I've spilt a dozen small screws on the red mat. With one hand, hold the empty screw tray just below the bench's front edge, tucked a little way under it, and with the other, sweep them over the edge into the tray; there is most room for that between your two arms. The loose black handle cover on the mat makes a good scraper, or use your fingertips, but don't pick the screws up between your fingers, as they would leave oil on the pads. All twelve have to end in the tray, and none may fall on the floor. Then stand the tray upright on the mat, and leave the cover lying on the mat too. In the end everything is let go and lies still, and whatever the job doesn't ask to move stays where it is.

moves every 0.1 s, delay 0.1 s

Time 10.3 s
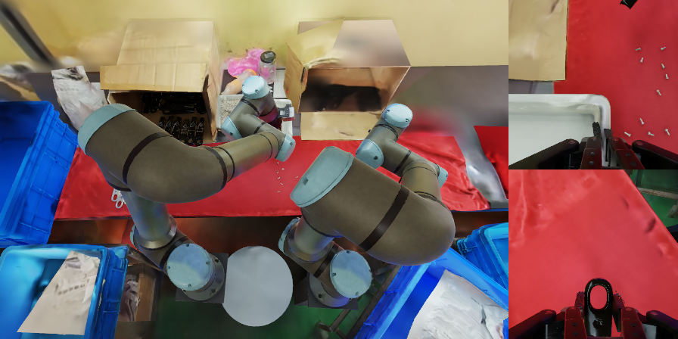C561 R601727373502600500437501422032 L528721403534594506493508401005

R485490492500514499490 L500488484500514499495
R494496496500506499490 L500494494500506500495
L501498501
hold
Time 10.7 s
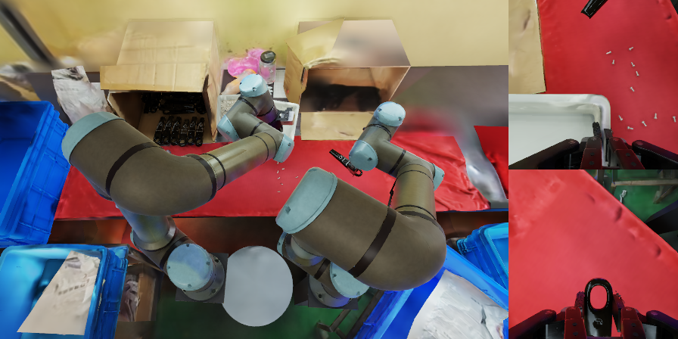C561 R595724370503600500425502433032 L527717397535594500479508403005

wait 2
L501499495500502500495
L501498479500507500495
L500498455500516501495
L497498431500524501495
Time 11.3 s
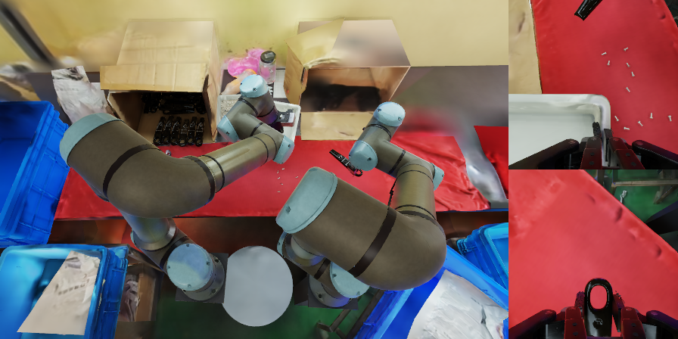C561 R596724370503600500425502433032 L527717393535594498474508404005

L493501414500531502495
L485505402500536501495
L477510396500540501495
L468515395499542500495
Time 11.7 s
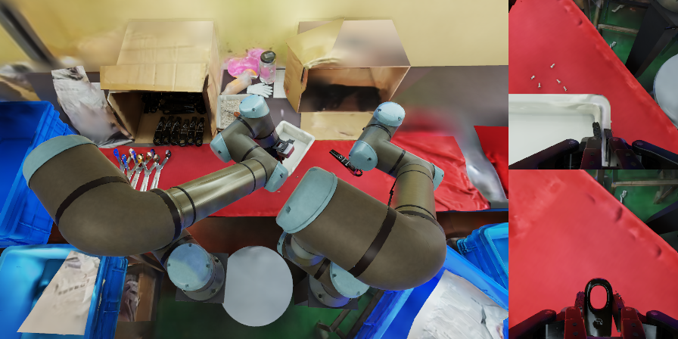C561 R596724370503600500425502433032 L523717362530594485438507422005

L461520399499542500495
L455525408498540499495
L453528419498538498495
L454529432497534498495
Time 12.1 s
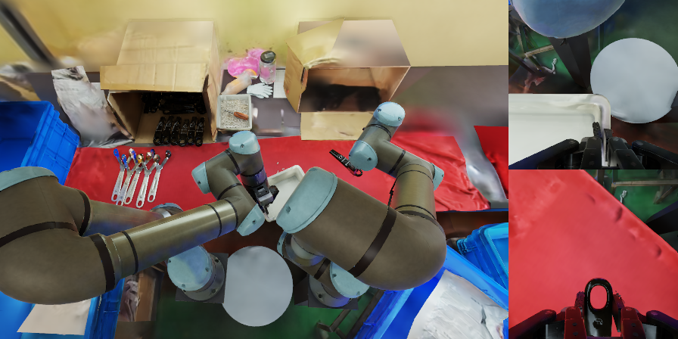C561 R596724370503600500425502433032 L507725326519594471408507462005

L460527446497529498495
L468522461498522499495
L480514477499514499495
L491506490500506500495
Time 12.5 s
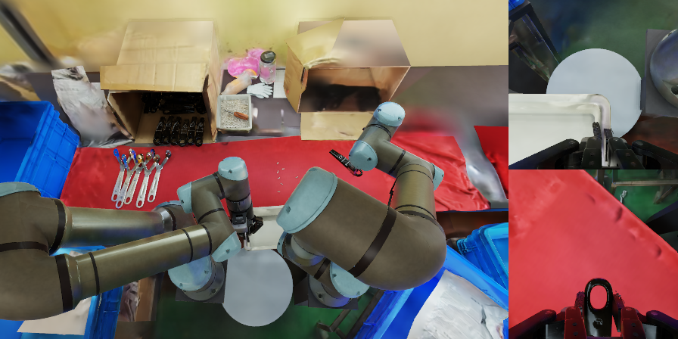C561 R596724370503600500425502433032 L493734308509593463400508496005

L497502497
hold
hold
hold
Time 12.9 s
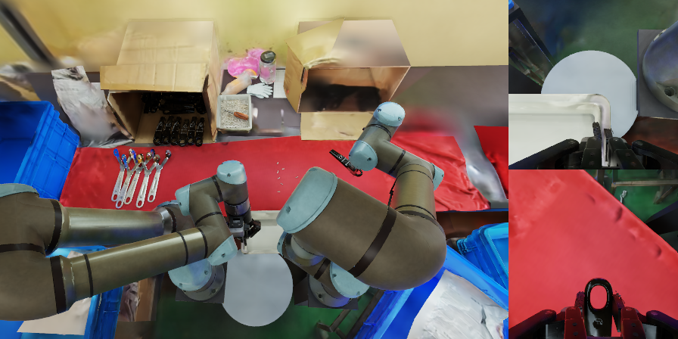C561 R596724370503600500425502433032 L492735307508593463400508499005

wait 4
R496504498500504500490 L500503500499500500495
R493509497500508500490 L500506499
R490512495500511500490 L500508498498500499495
R491512495500511500490 L500508498
R490512495500511499490 L500508498
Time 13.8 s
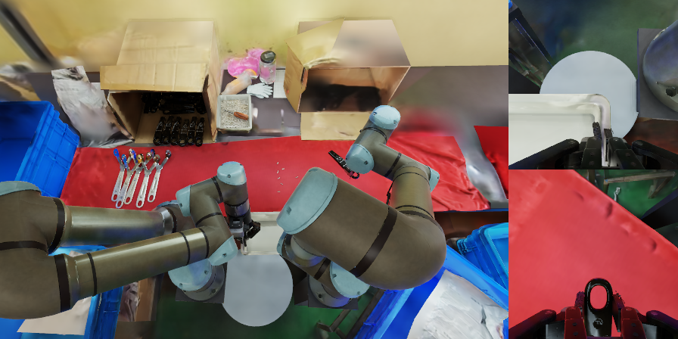C561 R593727369503600499419502441032 L492737306508592462400509499005

R491512495501511499490 L500508499499500500495
R490512495501511499490 L501508498498500500495
R491512495500511500490 L501508499
R490511496500511500490 L500508498498500500495
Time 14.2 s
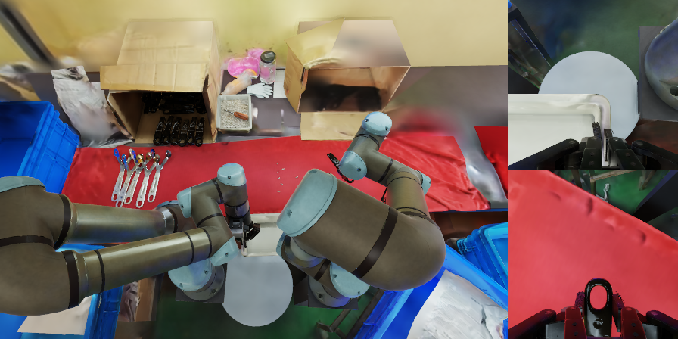C561 R590731367504600499412503453032 L492740306509591460400509499005

R491512495500511500490 L500508499
R491512495500511499490 L500509498
R491512495500511499490 L500508498498500500495
R490512495500511499490 L500508498
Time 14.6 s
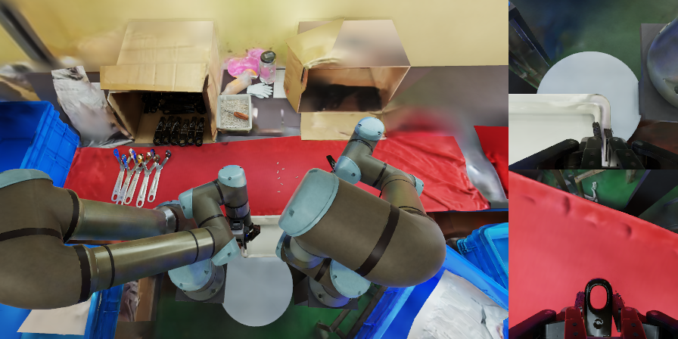C561 R586736366504600499406504466032 L492743305508591459400509499005

R490512495500511500490 L500508499
R490512495500511500490 L501508499499500500495
R491512495500511499490 L500508499
R491512495501511499490 L501508499498500500495
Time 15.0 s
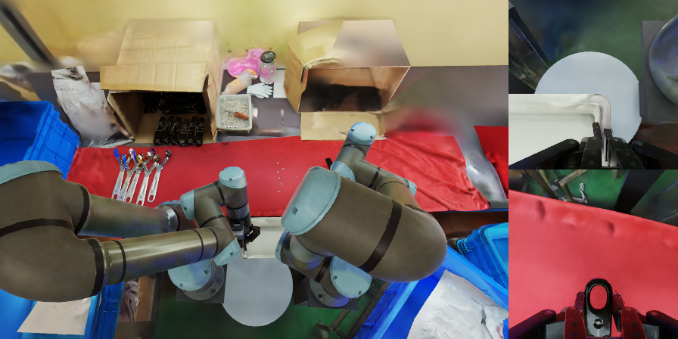C561 R582740364505600498402504479032 L492746305508590457400508499005

R491512496500511499490 L500508500
R494513497500507500490 L500508499
R496515499500503500490 L500508499499500499495
R497511499 L500509500
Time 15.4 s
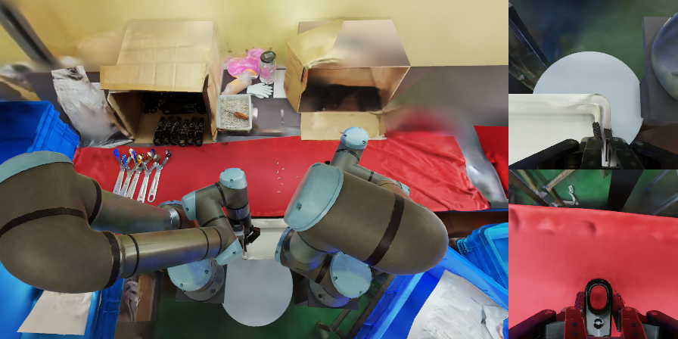C561 R580745363506600498401505490032 L492748304508589456400508499005

R495507499 L500509500498500500495
R490502499 L500508500
R486501498 L501508500
R483500498 L501508500499500499495
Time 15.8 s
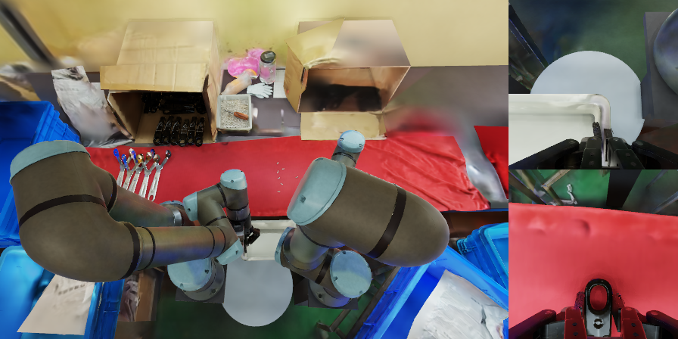C561 R577747362506600498401505491032 L492752304508588454400508498005

R484499498 L500508500
R484500498 L500508500
R484499498 L500508500499499500495
R483500498 L500508500
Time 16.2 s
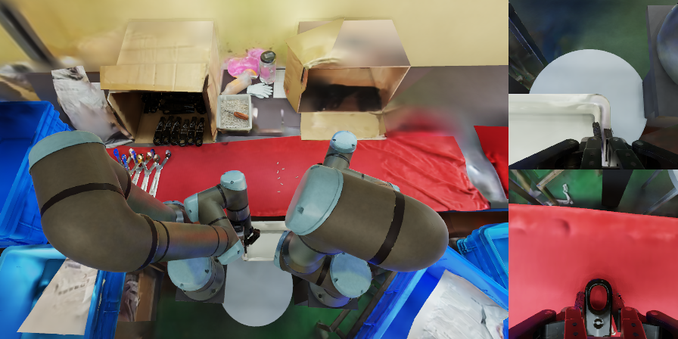C561 R571747362506600498401505491032 L492755304509588453400509498005

R484499498 L500508500498500500495
R484500498 L500508500
R484500498 L500509500
R484500498 L501508500
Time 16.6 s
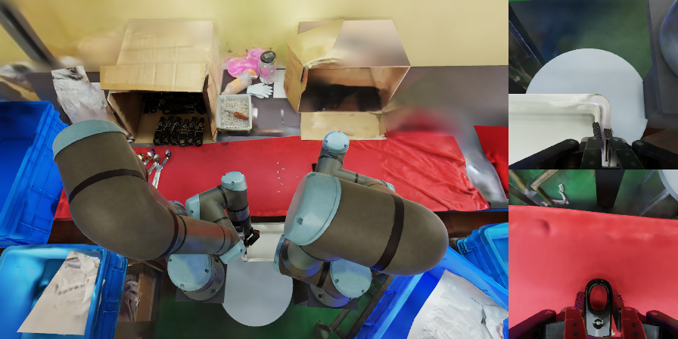C561 R566747361506600498401505491033 L491758304508587452400508498005

R484500498 L501508500499499500495
R484500497 L501508500
R484499498 L501508501
R484499498 L501508502
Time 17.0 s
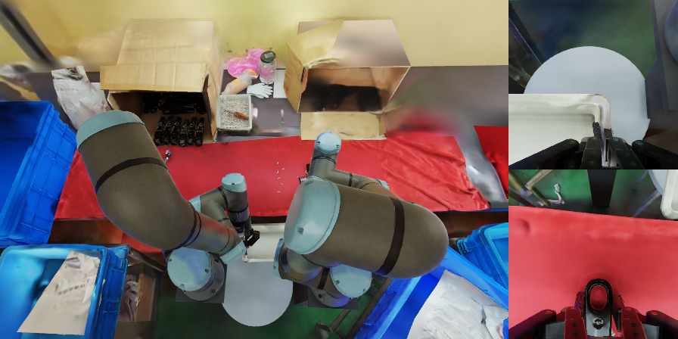C561 R560747361506600498401505491033 L492761304509587451400508497005

R484499498 L501508502
R484499499 L502508502
R485499499 L502508502
R485499499 L502507503
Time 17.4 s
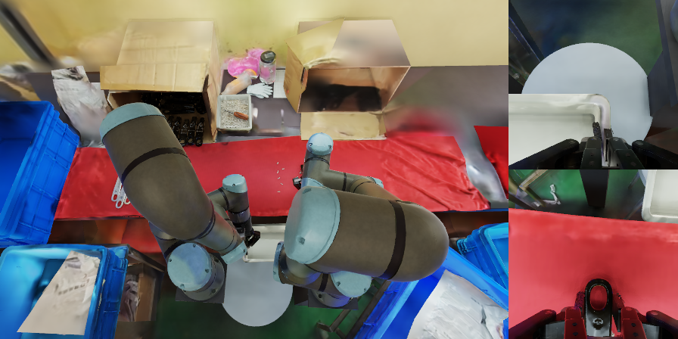C561 R554747360506600498401505491032 L492763305509587451400508497005

R484500498 L503507504
R484500499 L504507505501500500495
R484500499 L504507505
R484499499 L504506505502500500495
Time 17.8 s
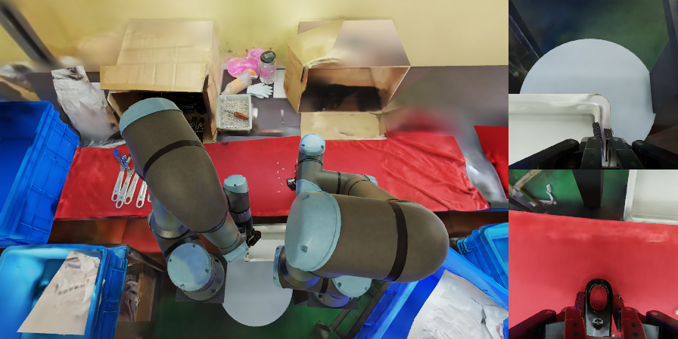C561 R548747359506600498401505491032 L493766306508587451400508497005

R484499498 L505505505502500500495
R484499499 L505504506503500500495
R484500499 L505504506503500500495
R484500499 L506504507503500500495
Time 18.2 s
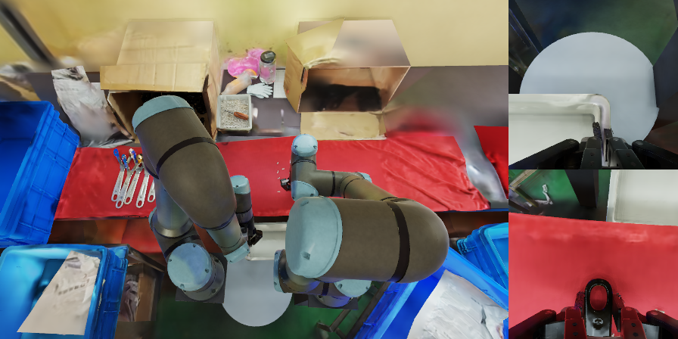C561 R542747359506600498401505491032 L494768308508588454400508498005

R485500499 L506504506
R490499500 L504503504502500500495
R496495500 L504502504
R502491501 L503502504502500500495
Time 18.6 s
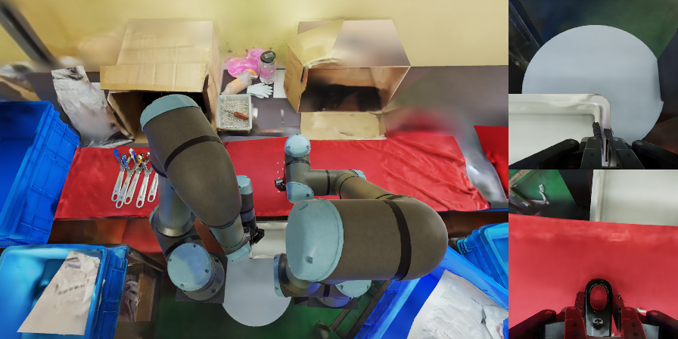C561 R538747358506600498401505490032 L496769309508590456400508498005

R503489501 L504502504
R502490507500492500490 L502499507503500500495
R501491511500483500490 L502495510504500500495
R501491515500477500490 L501492513505500500495
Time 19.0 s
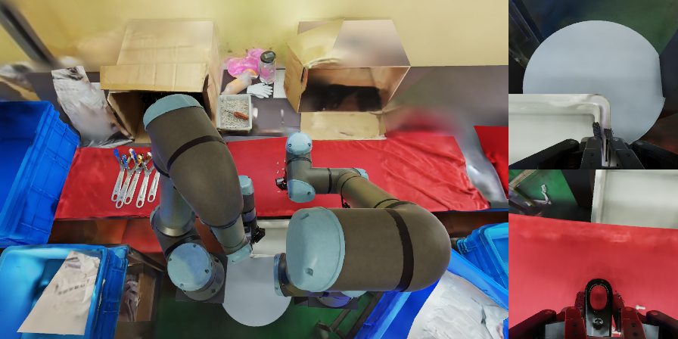C561 R539744359506600498401505485032 L497769311508591459400508498005

R501491514500477500490 L501492513505500500495
R501491514500477500490 L500492513505500500495
R501491514500477500490 L500492513505500500495
R501495509500486500490 L501494509
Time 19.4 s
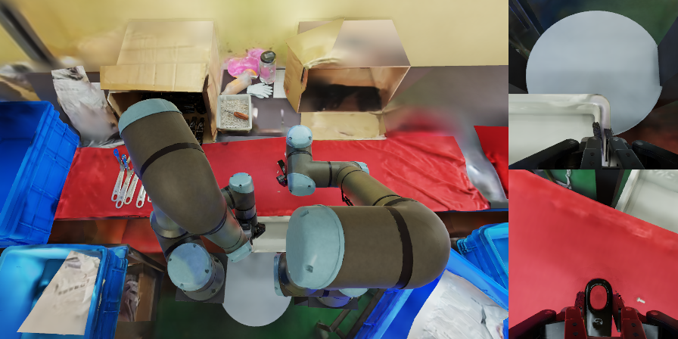C561 R539741364506600500410505457032 L497766315508593464400508499005

R500497505500494500490 L501497505
hold
hold
hold
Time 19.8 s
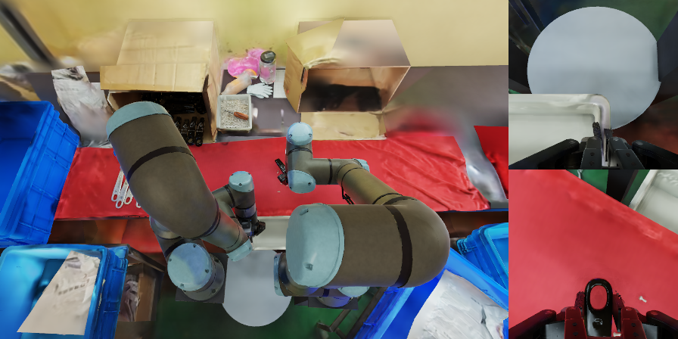C561 R539740366506600500414505449032 L497765317508594466400508499005

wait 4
R501490516500495500490
R502480533500489500490
R502473545500485500490
R502474542500485500490
R501487530500486500490
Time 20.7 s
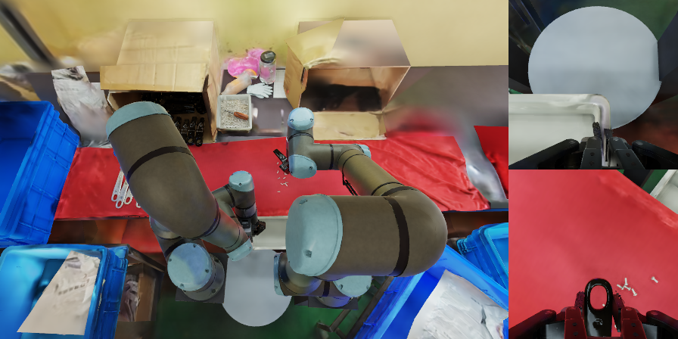C561 R540733377506600501422505438032 L497765317508594466400508499005

R501499520500485500490
R501509512500485501490
R501508514500485501490
R501509513500486500490
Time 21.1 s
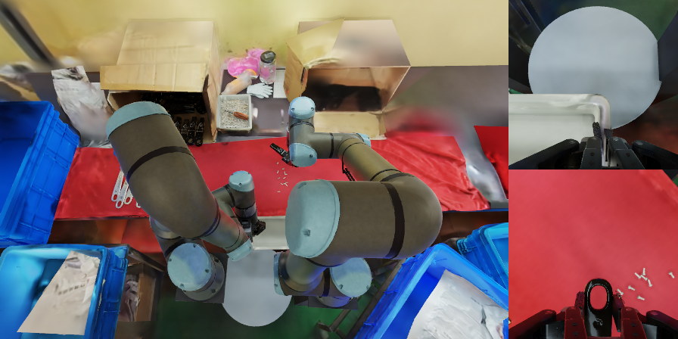C561 R541732385505600502435505424032 L497765317508594466400508499005

R500508513500485500490
R501508512500485500490
R501508513500485500490
R501509513500485500490
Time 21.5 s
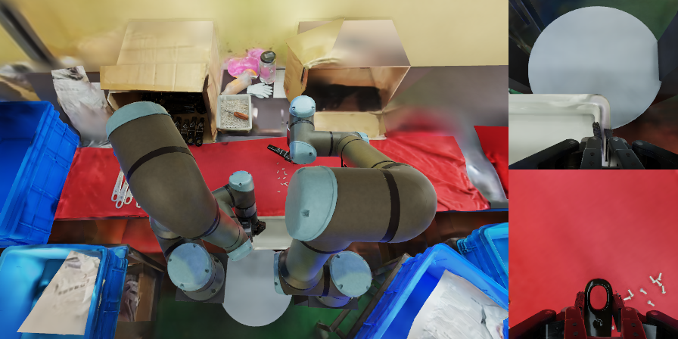C561 R541735389505600503450505413032 L497765317508594466400508499005

R500509513500485500490
R500509513500485500490
R501508513500486500490
R501508513500485500490
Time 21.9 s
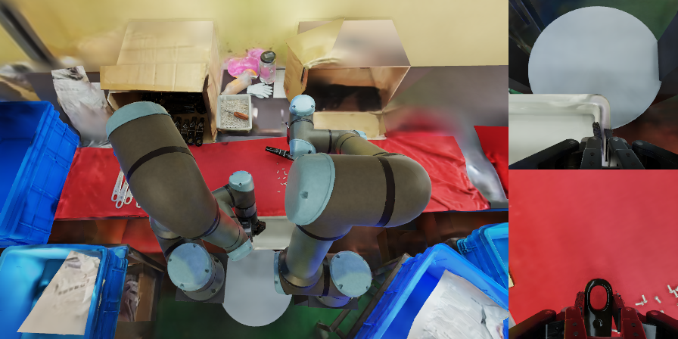C561 R541738394504600504467505406032 L497765317508594466400508499005

R501508513500485500490
R500509513500485500490
R501509513500486500490
R501509513500485500490
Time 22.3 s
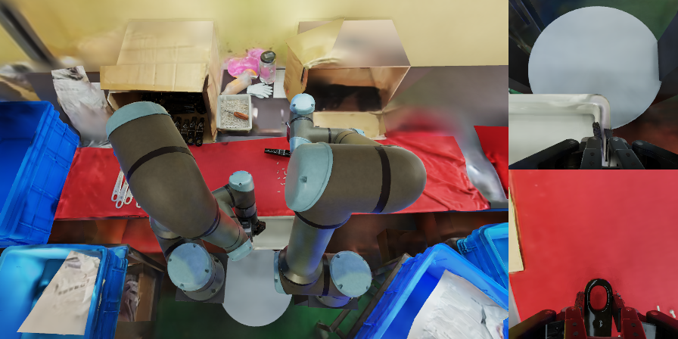C561 R541741399504600504486505401032 L497765317508594466400508499005

R501509512501485500490
R500511508501490500490
R500513504500496500490
R500511498
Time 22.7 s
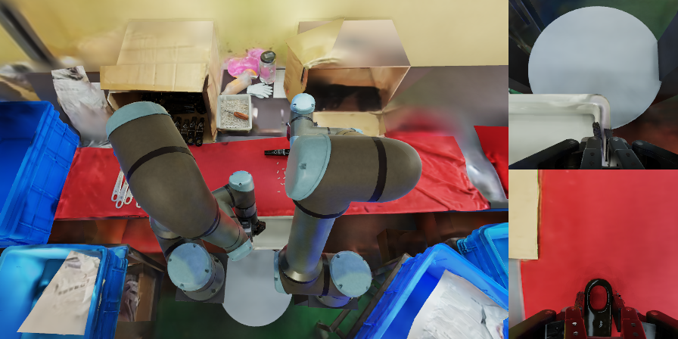C561 R542745402503600506501506400032 L497765317508594466400508499005

R500507495
R501502490
R501501487
R501500484
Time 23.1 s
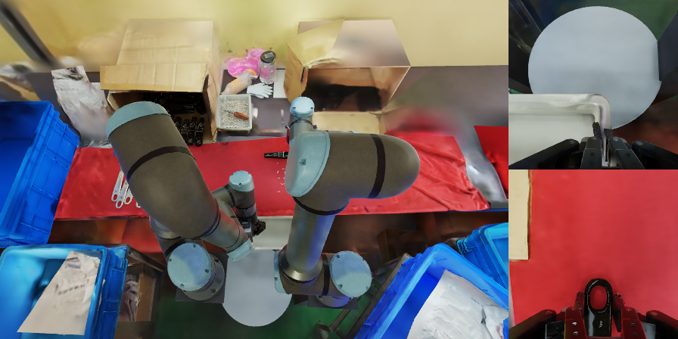C561 R542747400503600505501505400032 L497765317508594466400508499005

R501500484
R501499484
R501499484
R501499484
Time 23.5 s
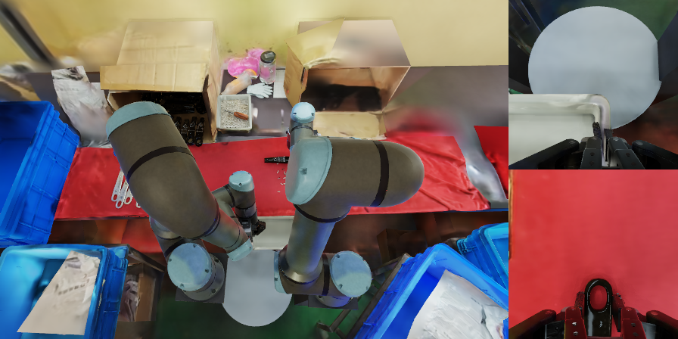C561 R542747395503600505501505400032 L497765317508594466400508499005

R501500484
R501500484
R501500484
R501499484
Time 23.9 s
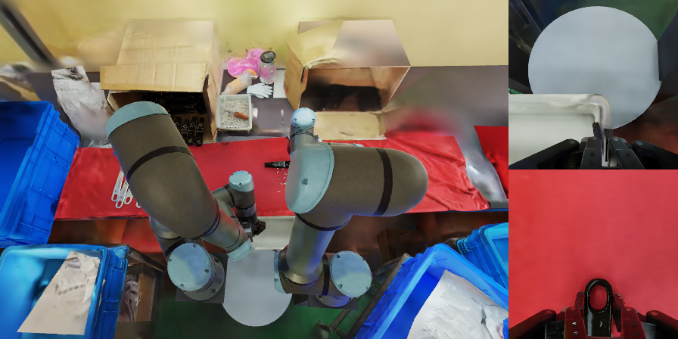C561 R542747389503600505501505400032 L497765317508594466400508499005

R501499484
R501500484
R501500484
R501500484
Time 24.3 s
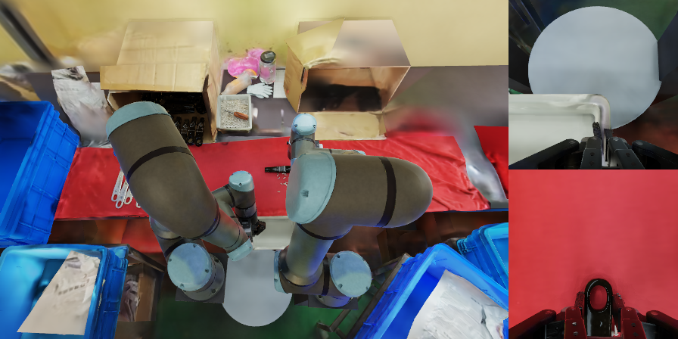C561 R542747383503600505501505400032 L497765317508594466400508499005

R501499484
R501500484
R501500485
R501500484
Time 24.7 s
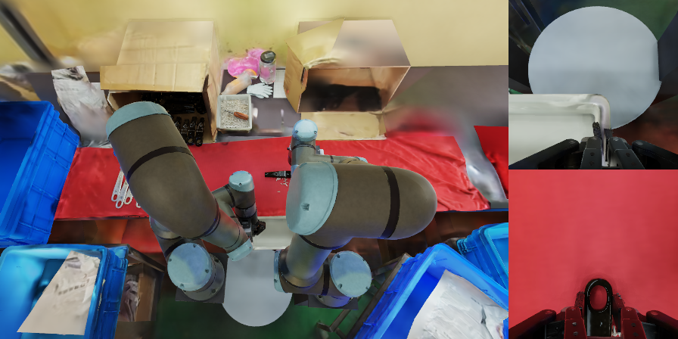C561 R542747377503600505501505400032 L497765317508594466400508499005

R501499484
R501500484
R501500485
R501500484
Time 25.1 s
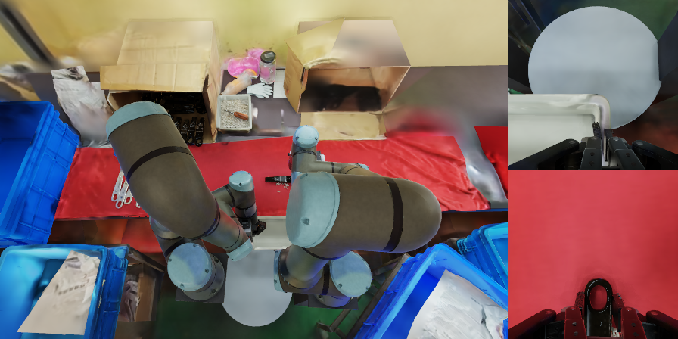C561 R542747372503600505501505400032 L497765317508594466400508499005

R501500484
R501500484
R501500484
R501500483
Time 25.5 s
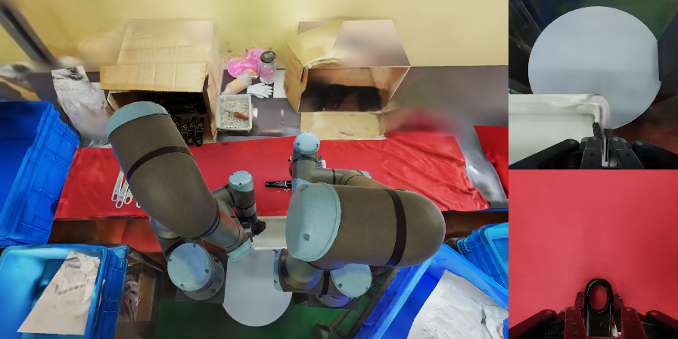C561 R542747366503600505501505400032 L497765317508594466400508499005

R501500483
R501500484
R501500484
R500500484
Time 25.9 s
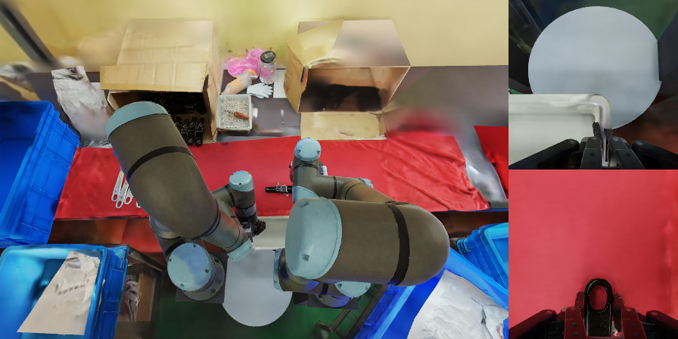C561 R542747360503600505501505400032 L497765317508594466400508499005

R500500483
R500500484
R501500484
R501500484
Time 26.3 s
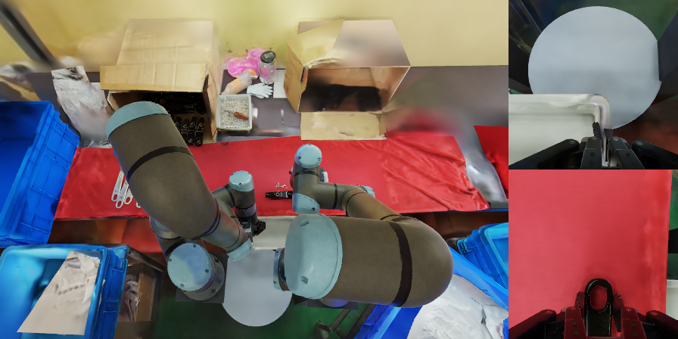C561 R542747355503600505501505400032 L497765317508594466400508499005

R501500483
R501501483
R501501484
R501500484
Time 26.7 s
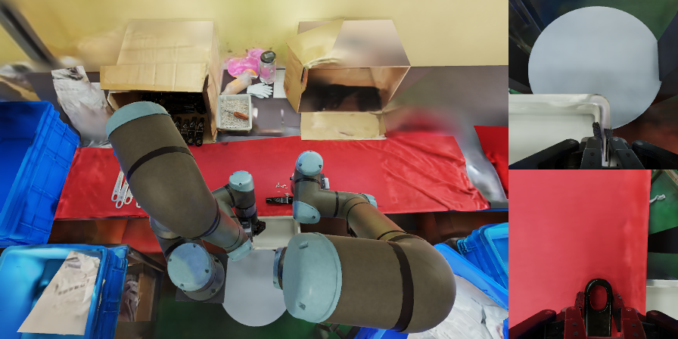C561 R542747349503600505501505400032 L497765317508594466400508499005

R500500484
R500500483
R500501483
R501500484
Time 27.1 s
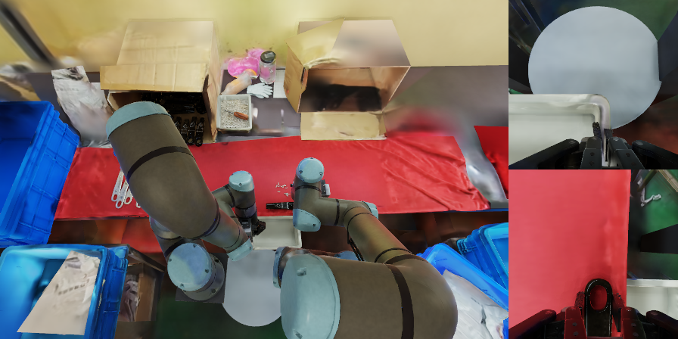C561 R542747343503600505501505400032 L497765317508594466400508499005

R501500484
R502492496
R502485506
R510477521
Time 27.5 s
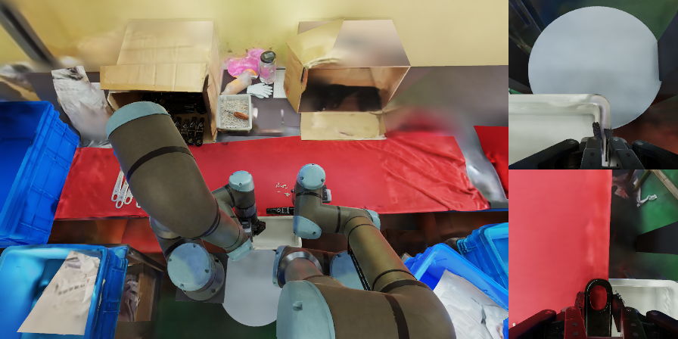C561 R543745339503600505501505400032 L497765317508594466400508499005

R517476526
R520479525
R516484520
R508492510
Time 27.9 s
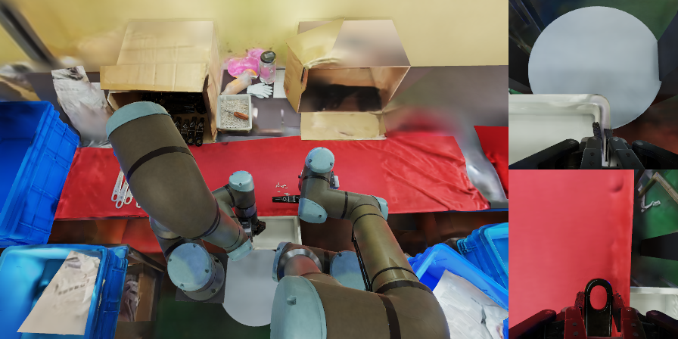C561 R548738347503600505501505400032 L497765317508594466400508499005

R503496505
hold
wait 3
R499500506
R498501523
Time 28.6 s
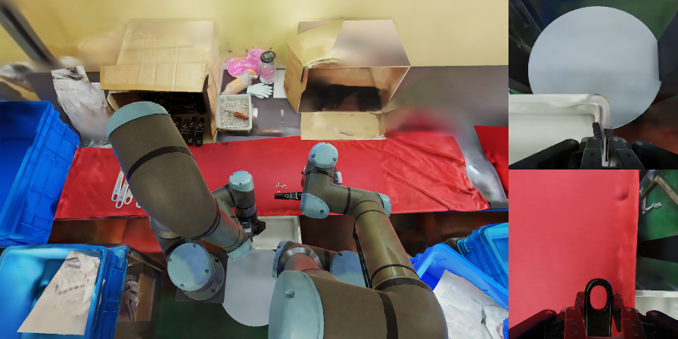C561 R550736349503600505501505400032 L497765317508594466400508499005

R495505545
R491513561
R487521565
R486526558
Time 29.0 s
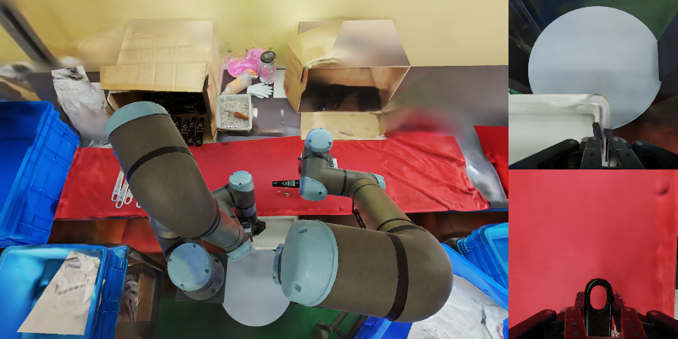C561 R548739366503600505501505400032 L497765317508594466400508499005

R489521540
R495511518
R499503504
hold
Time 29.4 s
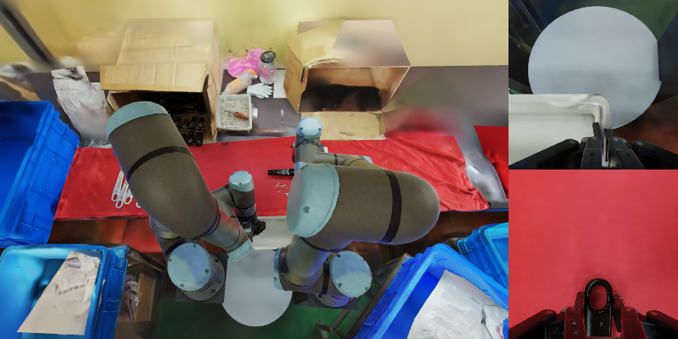C561 R545745379503600505501505400032 L497765317508594466400508499005

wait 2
R501502499
R500502499
R500503499
R500503500
R500503500
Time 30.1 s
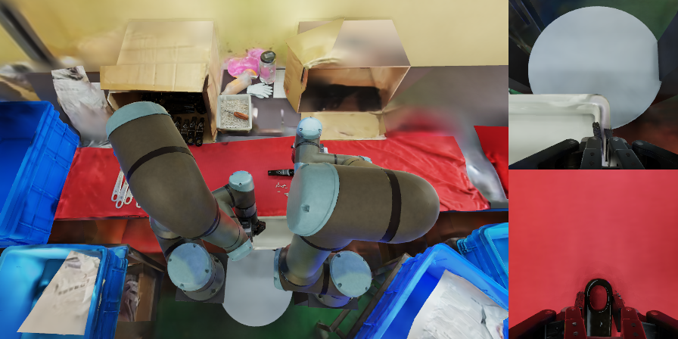C561 R545745379503600505501505400032 L497765317508594466400508499005

R500503500
R500503499
R500503499
R500503499
